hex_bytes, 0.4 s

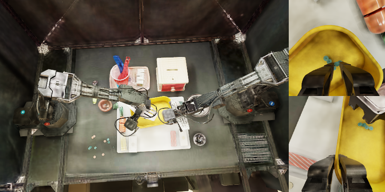R 105 925 220, -53 83 -16, -32 -2 95, 5. L -15 942 269, -3 100 1, -85 -3 52, 9. Camera 976, -1 93 36, 100 1 0

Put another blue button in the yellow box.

8008008007FE800808FFF7FE7F78047FF80180A9DB
